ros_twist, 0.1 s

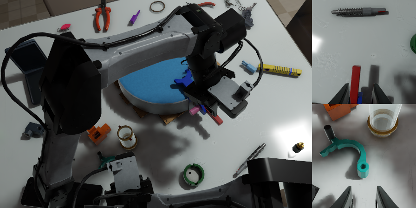R 51 139 51, 60 34 -72, 42 -91 -8, 26. L 228 -63 130, -25 -33 -91, -75 66 -3, 24. Camera -88 -1 737, 46 12 -88, 13 -99 -7

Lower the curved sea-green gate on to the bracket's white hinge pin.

right_twist: {linear: {x: 0.000, y: 0.000, z: 0.000}, angular: {x: -0.06, y: 0.03, z: 0.03}}
right_gripper: {position: 0.026}
left_twist: {linear: {x: 0.000, y: 0.000, z: 0.000}, angular: {x: 0.00, y: 0.00, z: 0.00}}
left_gripper: {position: 0.025}
